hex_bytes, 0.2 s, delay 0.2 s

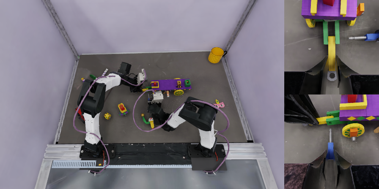R 14 916 464, -21 27 94, 97 18 16, 11. L -43 919 556, 77 63 7, 9 0 -100, 14. Camera 954, -4 87 49, 100 4 0

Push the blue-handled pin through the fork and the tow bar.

801801800800800800FFF800800800800800800FFF
